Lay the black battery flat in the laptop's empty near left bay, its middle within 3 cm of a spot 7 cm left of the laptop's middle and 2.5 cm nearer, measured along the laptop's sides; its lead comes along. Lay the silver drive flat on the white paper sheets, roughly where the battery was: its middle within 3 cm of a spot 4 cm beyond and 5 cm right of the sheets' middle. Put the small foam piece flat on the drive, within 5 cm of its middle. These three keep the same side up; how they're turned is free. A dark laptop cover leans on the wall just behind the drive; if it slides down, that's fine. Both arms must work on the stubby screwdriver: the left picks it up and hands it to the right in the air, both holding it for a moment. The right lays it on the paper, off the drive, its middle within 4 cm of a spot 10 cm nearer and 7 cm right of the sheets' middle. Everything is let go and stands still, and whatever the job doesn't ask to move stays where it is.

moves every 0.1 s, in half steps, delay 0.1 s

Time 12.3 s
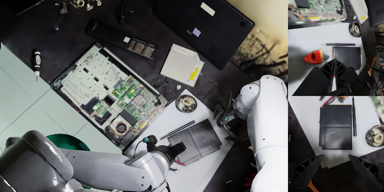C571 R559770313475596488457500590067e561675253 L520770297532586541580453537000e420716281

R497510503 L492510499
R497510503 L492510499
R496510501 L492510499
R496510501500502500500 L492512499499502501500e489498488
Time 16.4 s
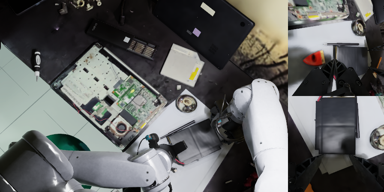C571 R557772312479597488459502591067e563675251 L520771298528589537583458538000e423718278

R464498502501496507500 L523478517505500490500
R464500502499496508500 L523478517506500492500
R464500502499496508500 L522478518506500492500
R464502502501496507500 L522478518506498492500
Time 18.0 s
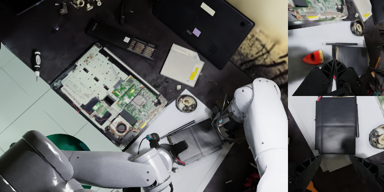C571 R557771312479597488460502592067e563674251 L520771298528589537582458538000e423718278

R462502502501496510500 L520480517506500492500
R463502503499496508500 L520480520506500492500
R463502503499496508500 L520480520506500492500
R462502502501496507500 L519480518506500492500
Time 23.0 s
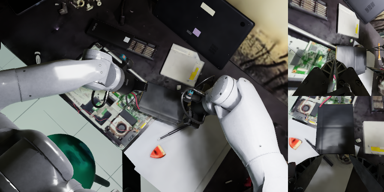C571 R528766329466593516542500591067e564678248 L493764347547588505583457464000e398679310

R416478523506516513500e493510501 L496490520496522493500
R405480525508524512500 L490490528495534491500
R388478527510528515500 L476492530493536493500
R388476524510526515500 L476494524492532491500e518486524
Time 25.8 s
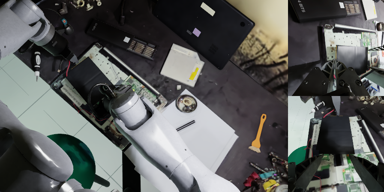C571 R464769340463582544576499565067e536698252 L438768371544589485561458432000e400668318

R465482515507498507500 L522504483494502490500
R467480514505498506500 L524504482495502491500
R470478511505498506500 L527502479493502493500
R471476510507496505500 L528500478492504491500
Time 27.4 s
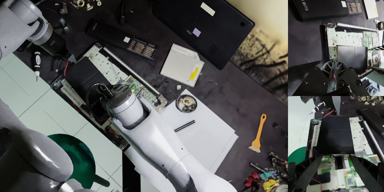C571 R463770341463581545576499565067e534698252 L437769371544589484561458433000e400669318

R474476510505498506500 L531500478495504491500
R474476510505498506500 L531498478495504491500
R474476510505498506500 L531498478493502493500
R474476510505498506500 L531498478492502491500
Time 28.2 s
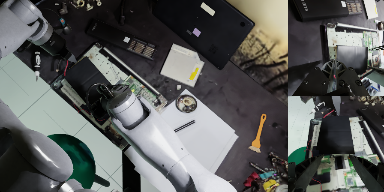C571 R463770341463581545576499565067e534698252 L437769371544589485561458433000e400669318

R474478510505498506500 L530504479494502490500
R474482510505498506500 L531508478495502491500
R474484510505498506500 L531508478493502493500
R474486510505498506500 L531510478493504493500
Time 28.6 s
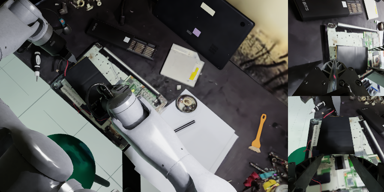C571 R463770341463581545576499565067e534698252 L437770371544589485561458433000e401669318

R474486510505498506500 L531510478494504490500
R474484510505498506500 L530510479494502490500
R474484510505498506500 L530508479492502491500
R474484510505498506500 L530508479493502493500
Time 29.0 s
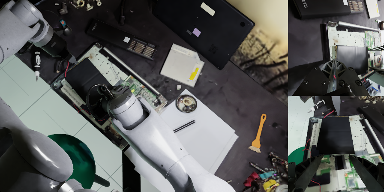C571 R463772341463581545576499565067e533698252 L437771371544588485561458433000e401671318

R474486510505496506500 L530510479493502493500
R474486510505496506500 L530510479493502493500
R474486510505498506500 L531510478493504493500
R474486510505498506500 L531510478495504491500
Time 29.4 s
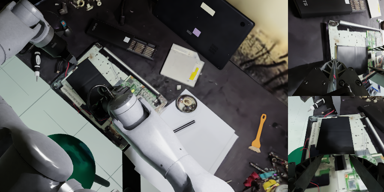C571 R463773341462581545576500565067e533698252 L437773371544589485561458433000e402672318

R500500500500500500500 L500500500500500500500
R500500500
R501500501 L501500499
R501498499
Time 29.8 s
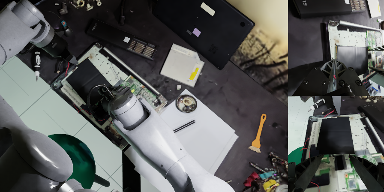C571 R463773341462581545576500565067e533698252 L437773371544588485561458433000e402672318

R503496497 L499496501
R506494495 L496494504
R509480495 L492480509
R509468498 L491470514
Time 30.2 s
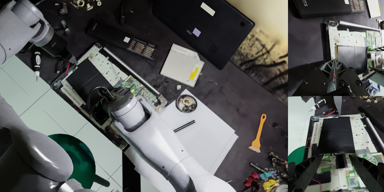C571 R463772339462581544576500566067e535699251 L437771372544588484561457433000e402672318

R505474503 L492476512
R504490504 L497490505
R504498504
R504498504
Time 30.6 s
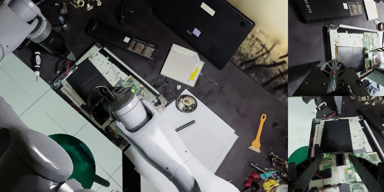C571 R464769339462581544576500565067e537699251 L436768373544588484561458433000e402671318

R504498504
R503498503
R503498503
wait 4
R500492500499500499478 L499494501500500500536
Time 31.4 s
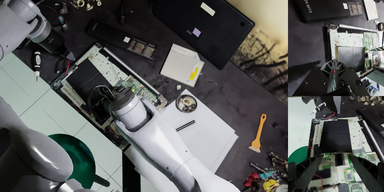C571 R464769339462581545576500565067e537698251 L436768373544588484561458433000e402670318

R501482499499500499478 L499488501500500500536
R504468496500500500487 L494478502500500500527
R510460494 L491472502500500500508
R525454489500490497500 L480466502504492502500
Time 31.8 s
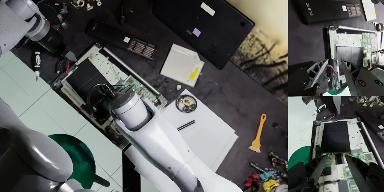C571 R465763338462582544576500565045e541696251 L435765374544588484561458433035e400665318

R535450485500480497500e561446515 L472464498510484505500
R549456483499478496500e570432516 L452474491512476511500
R562466483501478492500 L446484487513472512500
R565472480499478493500 L437496481512470516500
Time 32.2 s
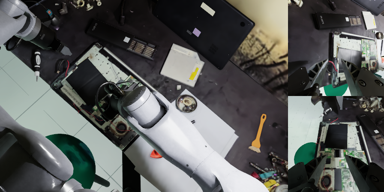C571 R472754334457583537566500576045e551687253 L430758375543590502573466441035e396650316

R565476477499478493500 L439500479515468516500
R566478479499478493500 L443502481515468514500
R565480477499478493500e546432497 L445502480513468512500
R566480479499480493500e540432497 L449502484515468511500
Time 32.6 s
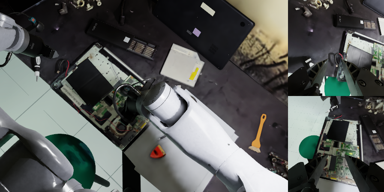C571 R484750329454584529552500585045e561676252 L418758373532592522589479459035e397635314

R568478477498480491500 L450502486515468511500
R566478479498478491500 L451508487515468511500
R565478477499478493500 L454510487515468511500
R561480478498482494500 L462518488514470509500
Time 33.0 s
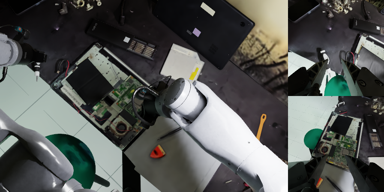C571 R496745324454586520538499593045e567665251 L408760371517590539597491480035e397631313

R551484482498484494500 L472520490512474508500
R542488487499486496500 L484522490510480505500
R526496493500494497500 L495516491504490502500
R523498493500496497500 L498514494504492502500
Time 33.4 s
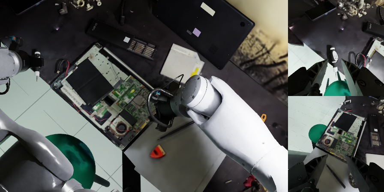C571 R503742321454587515530499595045e570659249 L403763370506588547600497493035e397632313

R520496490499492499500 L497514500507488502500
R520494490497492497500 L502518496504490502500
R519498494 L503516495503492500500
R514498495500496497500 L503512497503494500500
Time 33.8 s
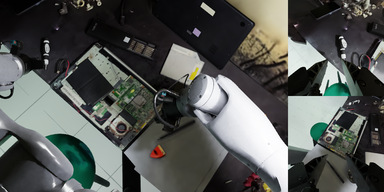C571 R506741320454588513526500597045e571657248 L402765370501586551600499501035e396634313

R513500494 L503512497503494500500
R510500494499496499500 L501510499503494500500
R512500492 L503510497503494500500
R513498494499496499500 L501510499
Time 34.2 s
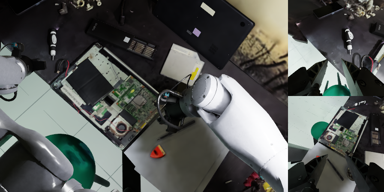C571 R508740319454588511523500597045e572656248 L401766370497585553600500505035e396636314

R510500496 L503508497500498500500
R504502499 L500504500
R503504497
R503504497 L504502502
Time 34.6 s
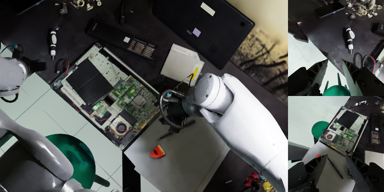C571 R509740319454588511522500598045e572656247 L401767370497585553600501506035e396637314

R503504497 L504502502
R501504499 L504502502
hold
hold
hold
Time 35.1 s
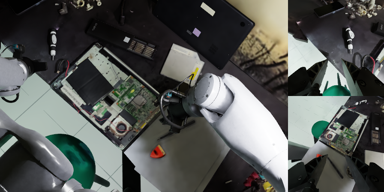C571 R510740319454588510522500598045e572656247 L401768370497585553600500506035e396638314

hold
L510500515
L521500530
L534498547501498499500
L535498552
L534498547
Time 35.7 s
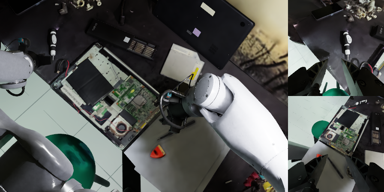C571 R510740319455588510522500598045e572656248 L406767378496585553600500507035e395640314

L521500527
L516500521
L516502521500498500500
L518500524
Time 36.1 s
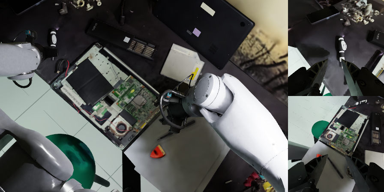C571 R510740319455588510522500598045e572656248 L410767383496584553600500508035e395644315

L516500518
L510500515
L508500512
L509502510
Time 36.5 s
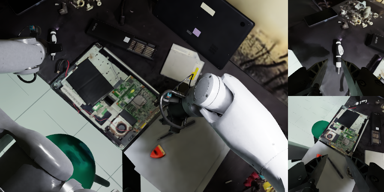C571 R510740319454588510522500598045e572656248 L412767386496584553600500508035e395646315

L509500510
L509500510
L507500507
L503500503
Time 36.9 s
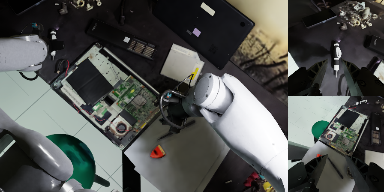C571 R510740319454588510522500598045e572656248 L414767388496584554600500508035e395647315

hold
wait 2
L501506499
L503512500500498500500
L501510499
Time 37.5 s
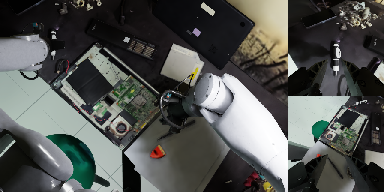C571 R510740319454588510522500598045e572656248 L414768389496584553600500508035e395648315

L503510500
L503512500
L504510499
L501510499497500500500
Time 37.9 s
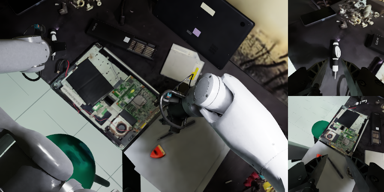C571 R510740319454588510522500598045e572656248 L415770388495585553600500509035e395651316

L501512501
L501508501
L501510499
L500512500
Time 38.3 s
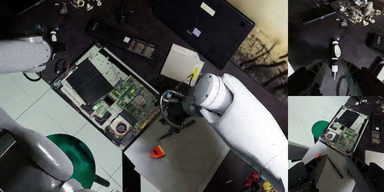C571 R510740319454588510522500598045e572656248 L415772389495585552600500509035e395652316

L501514499
L501514499
L500516497
L499510499
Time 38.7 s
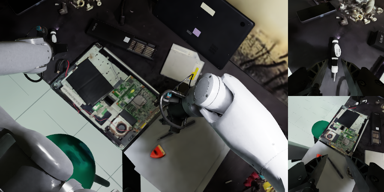C571 R510740319454588510522500598045e572656248 L415774389495585552600500509035e396654316

L499508499
L499508499
L500508497
L500504497
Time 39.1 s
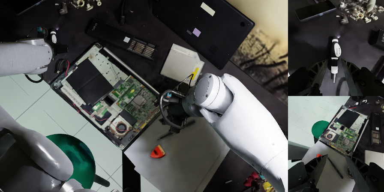C571 R510740319454588510522500598045e572656248 L415776389495585552600500509035e396656316

hold
hold
L499502499500500500465
L499502499500500500465
